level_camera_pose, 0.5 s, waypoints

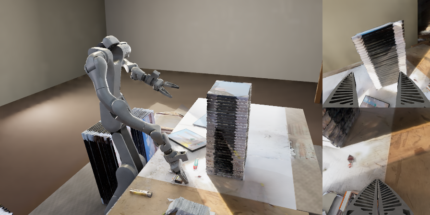R 163 1077 1555, 48 88 -5, -14 2 -99, 0. L 97 610 2008, 88 35 -33, -44 29 -85, 119. Camera 1095, 0 34 94, 100 0 0
R541769639548588495486502401000 L524653752588535467456529415119

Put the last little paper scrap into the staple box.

R530770632546588487472500404000
